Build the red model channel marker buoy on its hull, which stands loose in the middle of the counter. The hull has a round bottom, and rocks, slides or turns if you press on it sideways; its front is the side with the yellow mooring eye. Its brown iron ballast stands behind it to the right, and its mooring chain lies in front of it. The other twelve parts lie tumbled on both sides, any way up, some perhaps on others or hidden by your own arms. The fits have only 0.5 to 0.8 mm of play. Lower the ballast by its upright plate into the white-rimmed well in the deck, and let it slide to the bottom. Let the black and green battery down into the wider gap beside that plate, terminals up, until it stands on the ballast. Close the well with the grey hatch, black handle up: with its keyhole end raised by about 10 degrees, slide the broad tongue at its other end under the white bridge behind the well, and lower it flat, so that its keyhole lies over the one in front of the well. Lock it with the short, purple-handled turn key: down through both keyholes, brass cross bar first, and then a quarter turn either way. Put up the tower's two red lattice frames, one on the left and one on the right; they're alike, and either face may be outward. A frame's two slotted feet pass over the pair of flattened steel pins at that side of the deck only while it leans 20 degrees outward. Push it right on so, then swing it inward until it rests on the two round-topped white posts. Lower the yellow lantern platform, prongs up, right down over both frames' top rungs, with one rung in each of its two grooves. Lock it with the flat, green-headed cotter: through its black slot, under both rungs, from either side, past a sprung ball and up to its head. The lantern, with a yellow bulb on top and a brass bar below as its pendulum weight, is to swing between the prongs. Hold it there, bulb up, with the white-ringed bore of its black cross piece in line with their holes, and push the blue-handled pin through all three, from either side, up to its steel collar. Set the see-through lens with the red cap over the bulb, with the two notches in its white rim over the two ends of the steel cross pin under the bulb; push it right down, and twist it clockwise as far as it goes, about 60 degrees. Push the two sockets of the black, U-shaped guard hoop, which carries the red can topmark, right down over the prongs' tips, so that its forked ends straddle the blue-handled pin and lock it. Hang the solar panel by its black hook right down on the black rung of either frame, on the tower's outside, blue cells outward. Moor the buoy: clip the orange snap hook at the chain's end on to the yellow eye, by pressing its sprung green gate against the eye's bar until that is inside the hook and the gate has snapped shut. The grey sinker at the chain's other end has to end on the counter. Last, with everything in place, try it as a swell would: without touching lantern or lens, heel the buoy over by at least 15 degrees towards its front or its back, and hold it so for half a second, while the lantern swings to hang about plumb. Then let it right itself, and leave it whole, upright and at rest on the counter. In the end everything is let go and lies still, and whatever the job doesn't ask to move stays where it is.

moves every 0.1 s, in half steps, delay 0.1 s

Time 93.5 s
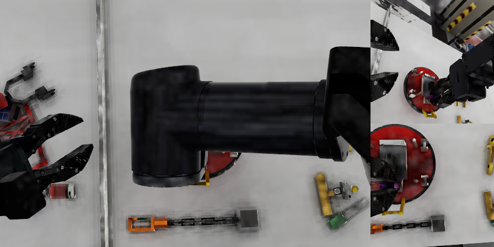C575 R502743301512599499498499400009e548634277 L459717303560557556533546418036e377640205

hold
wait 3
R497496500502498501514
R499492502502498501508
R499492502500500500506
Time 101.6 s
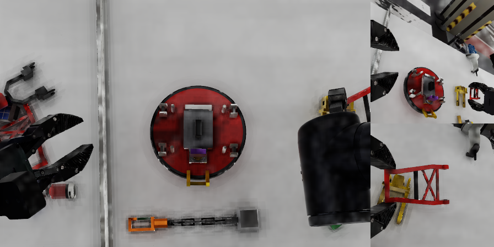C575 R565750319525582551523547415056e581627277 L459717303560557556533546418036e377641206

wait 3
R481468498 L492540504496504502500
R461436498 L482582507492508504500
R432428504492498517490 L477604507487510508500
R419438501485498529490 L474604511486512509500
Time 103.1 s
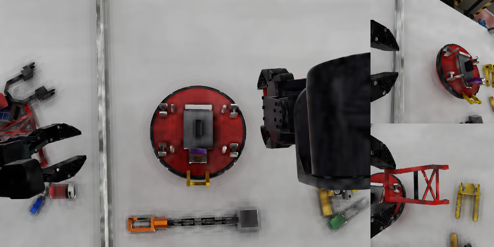C575 R524723316485595528506529404056e588607276 L452748306561568541519538409036e387656214

R406466499487498528490e499510502
R406470494485498526490
R407474497487500528490
R404476495485500529490
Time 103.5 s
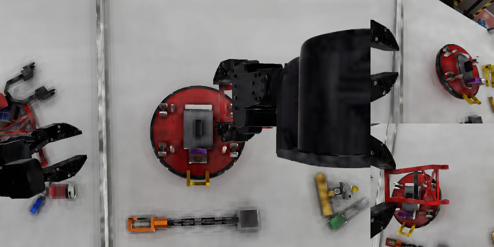C575 R505717315467592518502520402056e586609276 L453748306561567541519538409036e387656215

R405480493483500529490
R404482495481500531490
R406490494481500535490
R408496493478500539490
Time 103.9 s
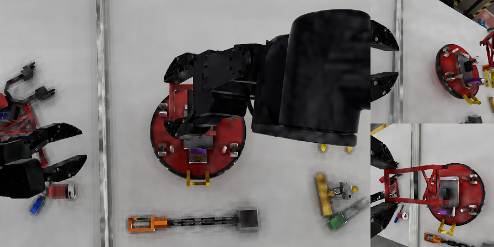C575 R486712314446584507499507400056e583615277 L453748306561567541519538409036e387656215

R426526492483500525490
R438550493492500514490
R463538492495498506490e477546500
R488516496e494524498
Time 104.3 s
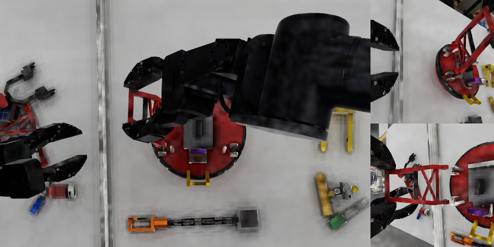C575 R474719312436577500499499400056e579623278 L453748306561567541519538409036e387656215

hold
hold
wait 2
R506504499
R508508499499500504490
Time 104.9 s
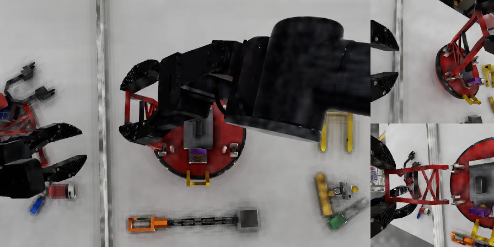C575 R474719312435576500499499400056e579626278 L453748306561567541519538409036e387656215

R506508499
R505510496
R503506500
R503508500
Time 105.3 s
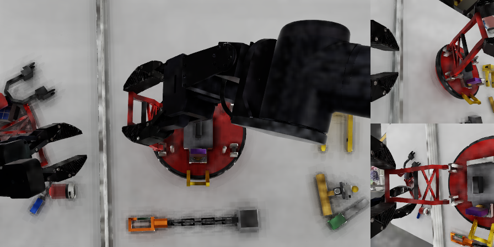C575 R475720312434575499499498400056e580627277 L453748306561567541519538409036e387656215

R504510501
R504508498
R504508498
R503510500
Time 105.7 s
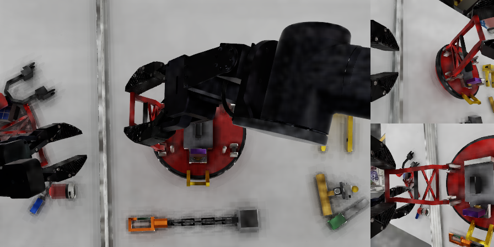C575 R475721312434575499499498400056e580628277 L453748306561567541519538409036e387656215

R503510500
R504514498
R504514498
R504514498
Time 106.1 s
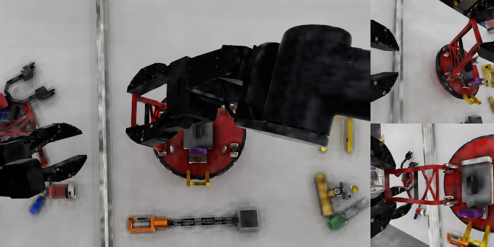C575 R476724313434575499499498400056e580629277 L453748306561567541519538409036e387656215

R501506498
hold
hold
hold
R510498497500500513490
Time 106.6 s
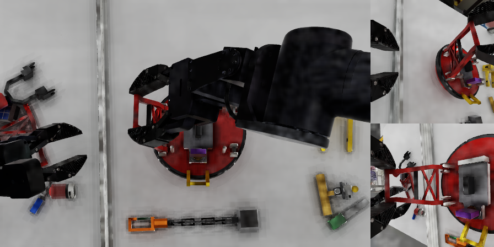C575 R476724313434575499499498400056e582630276 L453748306561567541519538409036e387656215

R521494499502498524490
R531496499499500527490
R533498500498502529490
R533500500498502529490
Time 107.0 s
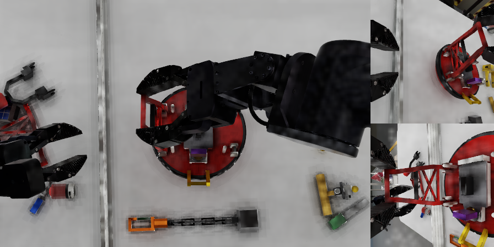C575 R481722312420560499500499400056e589636272 L453748306561567541519538409036e387656215

R533502500500502530490
R532504501500502530490
R532504501498502529490
R530506500499502527490
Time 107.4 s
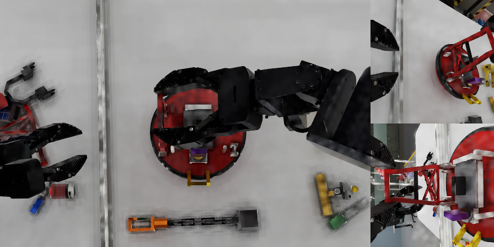C575 R487722312409542499501499400056e594645266 L453748306561567541519538409036e387656215

R532508501500502530490
R519508502499502517490
R516508502499502514490
R519508502499502517490
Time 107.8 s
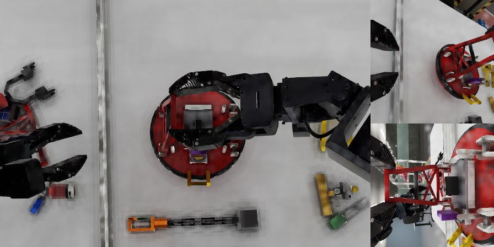C575 R491722312404527499501499400056e593654262 L453748306561567541519538409036e387656215

R520510503499502517490
R513510502498502509490
R513512502500502507490
R516510502499502512490
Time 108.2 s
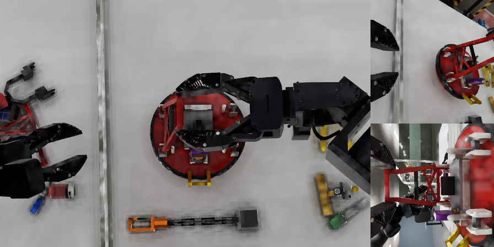C575 R493722312401517499501499400056e588660259 L453748306561567541519538409036e387656215

R518510503498502513490
R518510503499502514490
R512510501500502507490
R506508502
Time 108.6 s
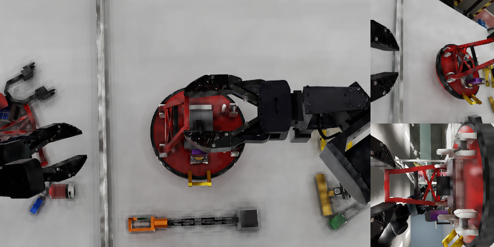C575 R496723312400508499501499400056e583666256 L453748306561567541519538409036e387656215

R503504502
R503504502
R503504502
hold
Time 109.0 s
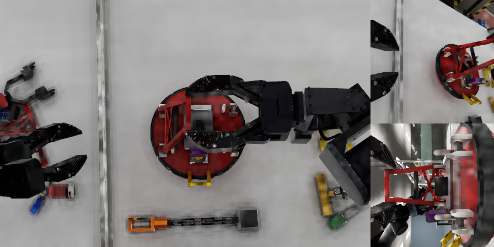C575 R496723312400508499501499400056e583667256 L453748306561567541519538409036e387656215

hold
R502502501500502500514
R502502501500502500508
R500502500500500500506
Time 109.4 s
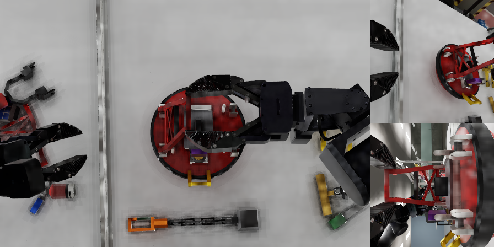C575 R496724313400509500500499400062e583667256 L453748306561567541519538409036e387656215

R500498497
R496496499
R496496499
R497496500
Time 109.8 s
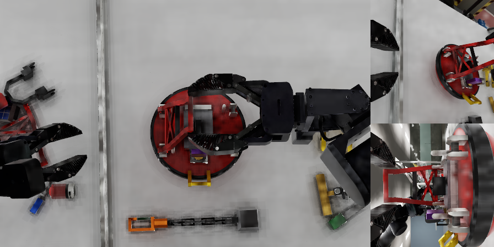C575 R496724312400509500500499400063e583667255 L453748306561567541519538409036e386656214

hold
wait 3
R510498500 L480484477503514520521
R520498500 L461470453504530538521
R539498502 L450460460505538544536
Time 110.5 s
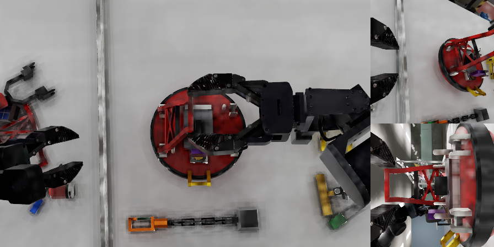C575 R498723312400508499501499400063e585666255 L448746301555576536504540409051e384651214

R549498502 L453464472505538544526
R578480494501518506485 L448472488506536542537
R599462485502534514485 L445476496506536542526
R590460445500542520468 L443484509505536544520
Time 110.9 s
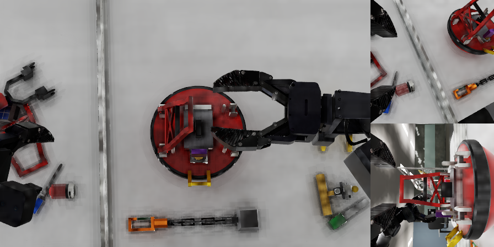C575 R513718313401503513487501401052e595664250 L437741296536590525466538414090e380643214

R557458418499546524475 L445490519505538544509
R510470394498544526478 L452500534506538542500
R492488428498526516489 L472502524503520525500
R475490423497526518494 L472506527503520525500
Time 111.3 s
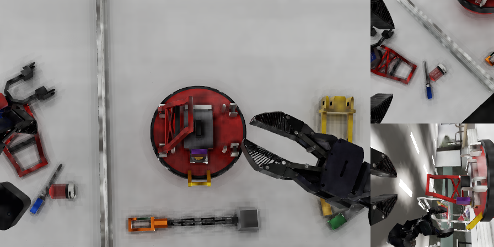C575 R518712298409488541459497409025e608664236 L427740301516596521438527426100e381643220

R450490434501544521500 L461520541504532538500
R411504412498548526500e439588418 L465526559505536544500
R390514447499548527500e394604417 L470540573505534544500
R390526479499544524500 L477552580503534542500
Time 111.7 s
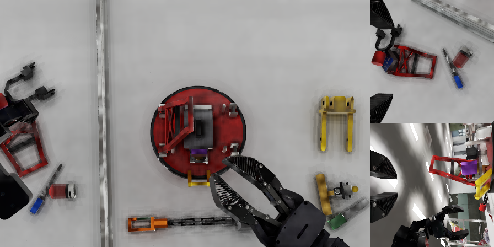C575 R502711286430474566434490426023e600675227 L420746312492597524416507446100e387646229

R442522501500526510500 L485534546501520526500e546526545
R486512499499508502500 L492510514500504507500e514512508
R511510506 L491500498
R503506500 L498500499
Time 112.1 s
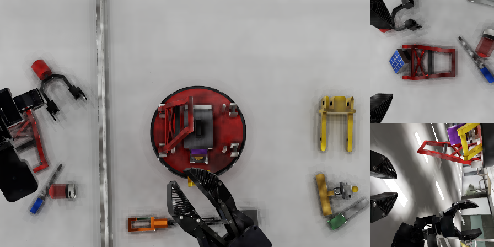C575 R495713286439471574426486434023e586684220 L418750318484595525412497453100e394650236

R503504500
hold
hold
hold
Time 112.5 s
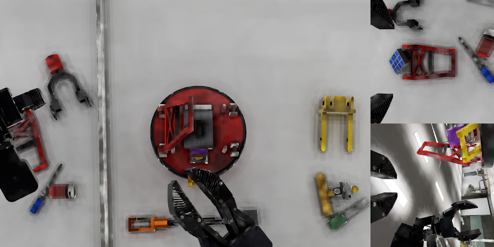C575 R495713286439471574426486434023e586684220 L419750318484595525412497453100e395651236

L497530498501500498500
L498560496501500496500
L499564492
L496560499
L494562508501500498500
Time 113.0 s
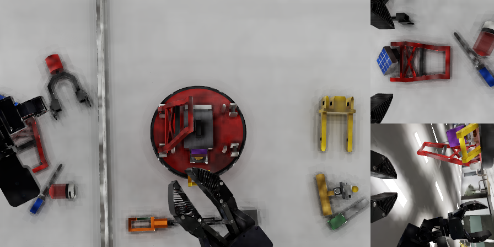C575 R495713286439471574426486434023e586684220 L418761318486596526412500453100e398654237

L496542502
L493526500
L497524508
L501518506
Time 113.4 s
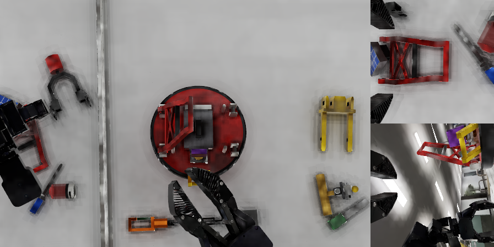C575 R495713286439471574426486434023e586684220 L417769319487596526412501453100e401656239

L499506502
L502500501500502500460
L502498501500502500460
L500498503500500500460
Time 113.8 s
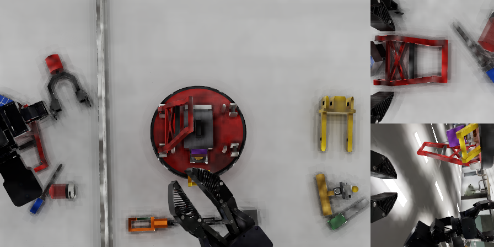C575 R495713286439471574426486434023e586684220 L417770319487596526411500453080e403657240

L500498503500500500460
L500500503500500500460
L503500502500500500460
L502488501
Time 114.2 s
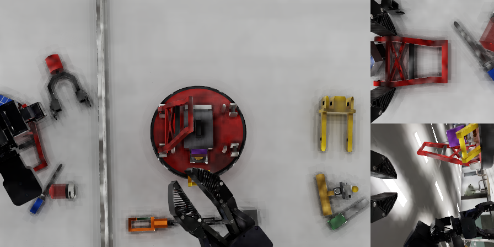C575 R495713286439471574426486434023e586684220 L417770319487596526412500453080e402656240

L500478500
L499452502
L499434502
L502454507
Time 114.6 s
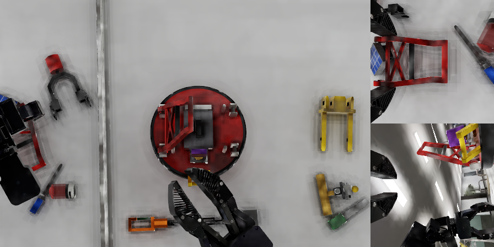C575 R495713286439471574426486434023e586684220 L417761319486596525412500453080e400655239

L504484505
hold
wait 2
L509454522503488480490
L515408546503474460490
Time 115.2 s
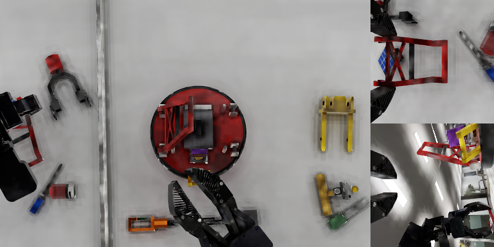C575 R495713286439471574426486434023e586684220 L419757319492597524413505451080e396651237

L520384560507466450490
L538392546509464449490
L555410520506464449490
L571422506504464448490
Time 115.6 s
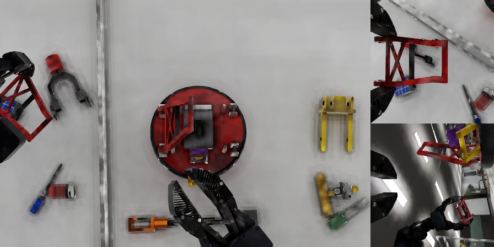C575 R495713286439471574426486434023e586684220 L428735329521593531437537431080e391648233

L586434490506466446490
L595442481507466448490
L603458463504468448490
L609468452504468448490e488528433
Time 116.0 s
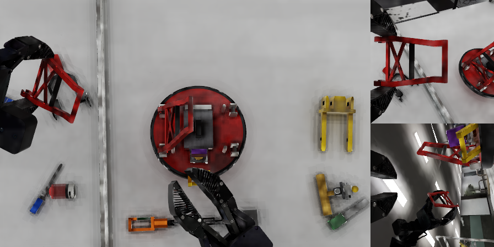C575 R495713286439471574426486434023e586684220 L447722326546578543476558422080e386650222

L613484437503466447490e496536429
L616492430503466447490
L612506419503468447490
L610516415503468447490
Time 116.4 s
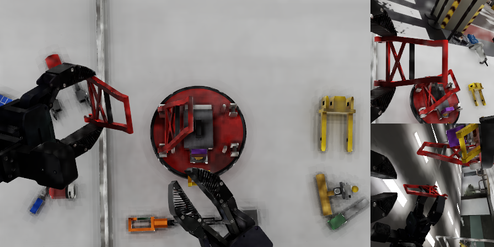C575 R495713286439471574426486434023e586684220 L469719315559554560520562424080e386657209

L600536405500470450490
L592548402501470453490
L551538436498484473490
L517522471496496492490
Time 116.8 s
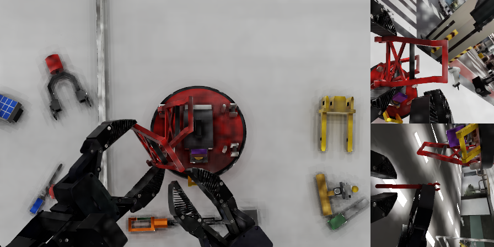C575 R495713286439471574426486434023e586684220 L487725298560535571551551431080e392666198

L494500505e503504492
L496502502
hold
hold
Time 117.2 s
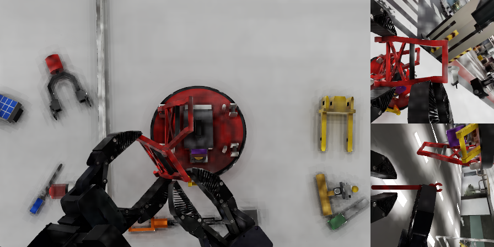C575 R495713286439471574426486434023e586684220 L486726298560535572552552432080e393668196

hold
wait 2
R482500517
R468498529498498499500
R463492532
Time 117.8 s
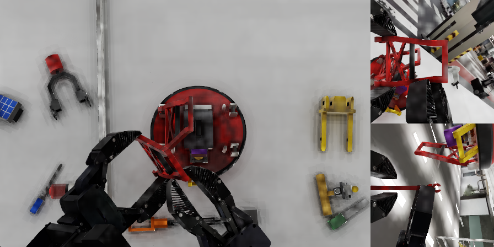C575 R492714289439473574426486434023e584685221 L486726299560535572552552432080e393668196

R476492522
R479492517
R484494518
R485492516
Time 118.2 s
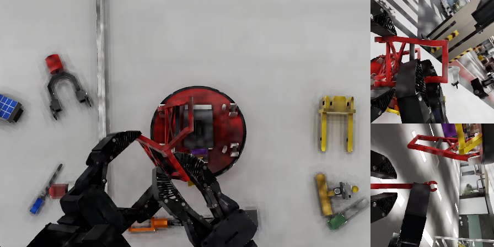C575 R488713293438473574427486433023e582685224 L486726299560535572552552432080e393668196

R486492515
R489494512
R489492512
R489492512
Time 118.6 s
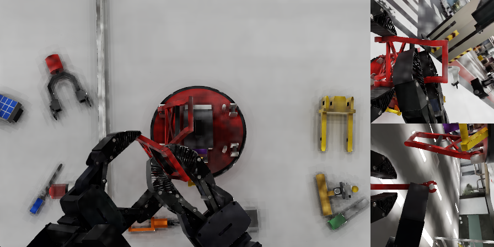C575 R487712295438473574427486434023e581685225 L486726299560535572552552432080e393668196

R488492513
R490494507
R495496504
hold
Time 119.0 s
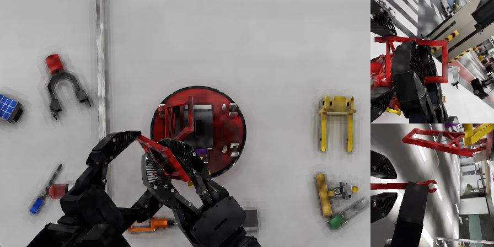C575 R485711297438472574427486433023e580685226 L486726299560535572552552432080e393668196

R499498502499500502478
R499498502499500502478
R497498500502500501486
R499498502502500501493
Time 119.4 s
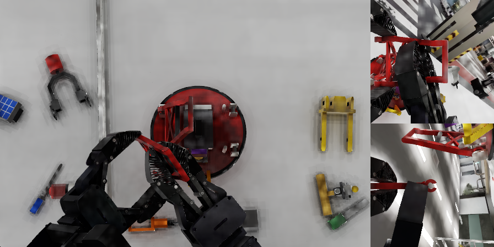C575 R485711297438472574427486433008e580685226 L486726299560535572552552432080e393668196

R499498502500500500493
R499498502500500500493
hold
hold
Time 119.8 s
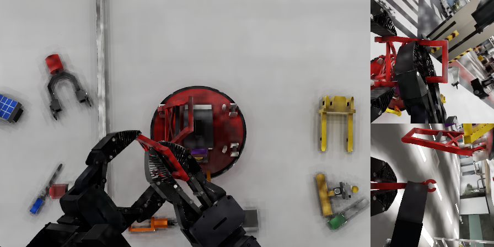C575 R485711297438472574427486433008e579685226 L486725299559535572552552432080e393668196

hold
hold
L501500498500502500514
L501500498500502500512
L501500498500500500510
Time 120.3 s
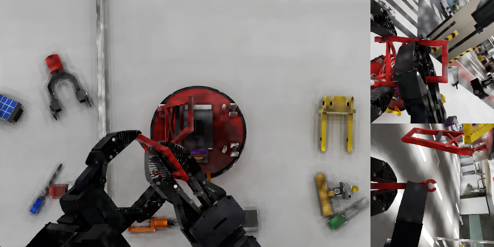C575 R485711297438472574427486433008e579685226 L486725298560535572552552432087e393668196

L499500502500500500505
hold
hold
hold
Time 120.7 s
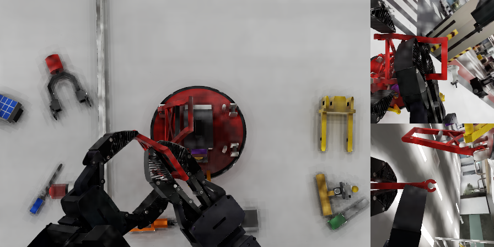C575 R485711297438472574427486433008e579685226 L487726298560535572552552432091e393667196

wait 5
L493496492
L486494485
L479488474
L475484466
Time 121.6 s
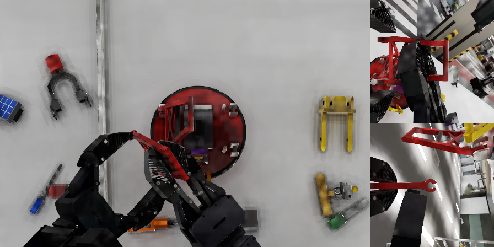C575 R485711297438472574427486433008e582684227 L484724296560535572552552432091e389663195

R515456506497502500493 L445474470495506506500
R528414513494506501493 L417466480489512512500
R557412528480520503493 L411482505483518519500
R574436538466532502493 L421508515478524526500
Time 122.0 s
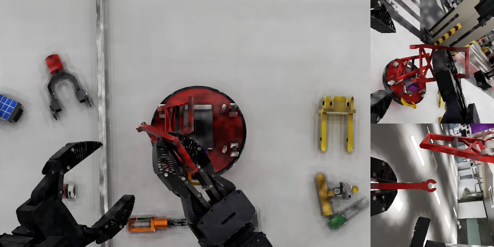C575 R492701301445479581421482441008e592679227 L470721291563546563541549423091e382653196

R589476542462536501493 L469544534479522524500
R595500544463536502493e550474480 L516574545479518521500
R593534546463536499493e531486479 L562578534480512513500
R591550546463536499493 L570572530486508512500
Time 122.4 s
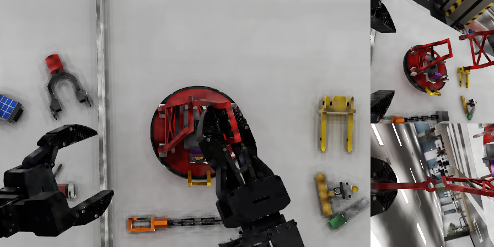C575 R511702311469504595409469472008e603674225 L470733298562565545523540411091e384656203

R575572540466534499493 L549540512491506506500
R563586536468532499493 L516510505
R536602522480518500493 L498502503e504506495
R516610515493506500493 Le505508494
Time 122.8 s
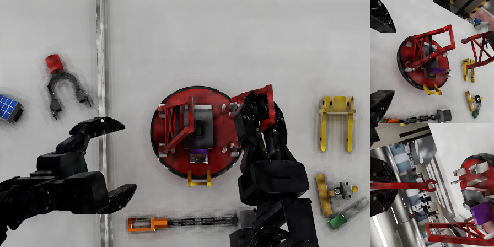C575 R524719318489525596406466498008e602675224 L475738300561568541519538409091e390663208

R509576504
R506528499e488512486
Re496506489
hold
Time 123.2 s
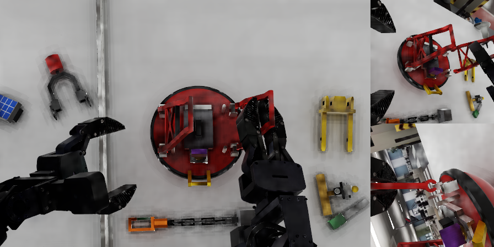C575 R525729319490526596406467499008e598678222 L476739299561568541519537409091e391664207

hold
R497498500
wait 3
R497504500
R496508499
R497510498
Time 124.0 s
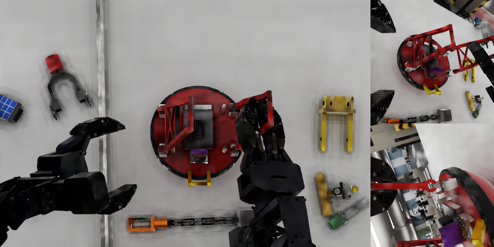C575 R524729319489526596406466499008e597679222 L476739299561568541519537409091e391664207

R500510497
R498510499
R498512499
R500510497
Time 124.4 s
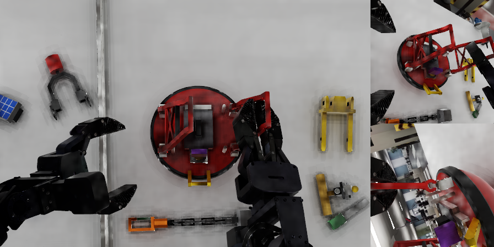C575 R523730319489526596406466499008e596680221 L476739299561568541519537409091e391664207

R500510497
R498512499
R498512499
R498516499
